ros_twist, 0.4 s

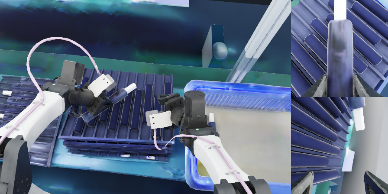R 373 -80 288, 60 56 -58, 56 22 80, 61. L 372 112 278, 33 -52 -79, -70 -69 16, 30. Camera 8 -46 1051, 46 3 -89, 10 -100 2

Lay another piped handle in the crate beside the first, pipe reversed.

right_twist: {linear: {x: -0.004, y: 0.041, z: 0.000}, angular: {x: 0.07, y: -0.10, z: 0.27}}
right_gripper: {position: 0.062}
left_twist: {linear: {x: 0.009, y: -0.065, z: -0.019}, angular: {x: 0.00, y: 0.01, z: -0.15}}
left_gripper: {position: 0.000}
